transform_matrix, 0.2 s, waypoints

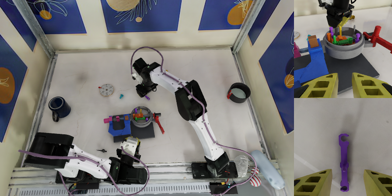R 422 -2 32, 17 13 -98, 63 -78 1, 35. L 128 52 105, 94 -26 -24, -27 -96 -1, 15. Camera -175 -7 977, 51 0 -86, -3 -100 -1
right matrix: 0.756 0.631 0.173 0.422 0.617 -0.776 0.132 -0.002 0.218 0.007 -0.976 0.032; gripper: 0.035
left matrix: 0.232 -0.268 0.935 0.128 -0.074 -0.963 -0.257 0.052 0.970 -0.009 -0.243 0.105; gripper: 0.015

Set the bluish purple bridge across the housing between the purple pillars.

right matrix: 0.747 0.645 0.162 0.419 0.630 -0.764 0.135 0.002 0.211 0.001 -0.977 0.013; gripper: 0.036
left matrix: 0.232 -0.267 0.935 0.128 -0.074 -0.964 -0.257 0.052 0.970 -0.009 -0.244 0.105; gripper: 0.016
